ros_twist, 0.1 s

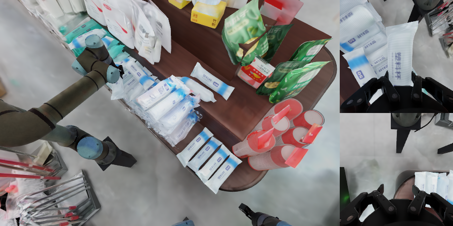R 352 -428 240, 0 0 -100, 0 100 0, 88. L 380 644 301, -1 0 -100, -86 51 0, 67. Camera 236 -54 1188, 22 29 -93, 71 -71 -5

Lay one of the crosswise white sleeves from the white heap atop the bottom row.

right_twist: {linear: {x: 0.000, y: 0.000, z: 0.000}, angular: {x: 0.00, y: 0.00, z: 0.00}}
right_gripper: {position: 0.088}
left_twist: {linear: {x: 0.035, y: -0.057, z: 0.057}, angular: {x: 0.01, y: -0.05, z: -0.14}}
left_gripper: {position: 0.027}
